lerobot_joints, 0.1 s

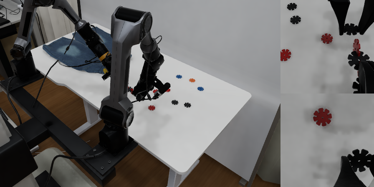R joints 13 103 -42 26 33 77, 246 -188 92, -4 24 -97, -100 -9 2, 31. L joints -47 118 -57 76 -27 -44, 237 -96 120, 5 -74 -67, -100 -8 1, 2. Camera -344 -717 794, 56 51 -66, 67 -74 0
{"right_j1.pos": 12.9, "right_j2.pos": 102.8, "right_j3.pos": -42.2, "right_j4.pos": 26.3, "right_j5.pos": 33.0, "right_j6.pos": 77.0, "right_grip.pos": 31, "left_j1.pos": -46.6, "left_j2.pos": 117.7, "left_j3.pos": -56.7, "left_j4.pos": 75.7, "left_j5.pos": -27.1, "left_j6.pos": -44.0, "left_grip.pos": 2}

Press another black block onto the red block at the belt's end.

{"right_j1.pos": 13.0, "right_j2.pos": 102.0, "right_j3.pos": -42.1, "right_j4.pos": 27.4, "right_j5.pos": 33.8, "right_j6.pos": 76.7, "right_grip.pos": 0, "left_j1.pos": -46.6, "left_j2.pos": 117.7, "left_j3.pos": -56.7, "left_j4.pos": 75.7, "left_j5.pos": -27.0, "left_j6.pos": -44.0, "left_grip.pos": 0}
